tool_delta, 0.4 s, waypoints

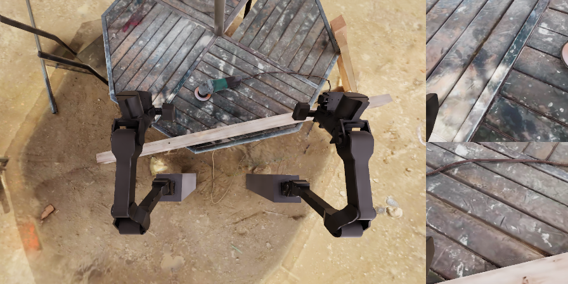R 384 593 264, 0 66 75, 100 1 -1, 86. L -235 589 267, 0 67 74, 100 6 -5, 86. Camera 866, 0 98 19, 100 1 0

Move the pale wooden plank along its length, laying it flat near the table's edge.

L445520524490472542500
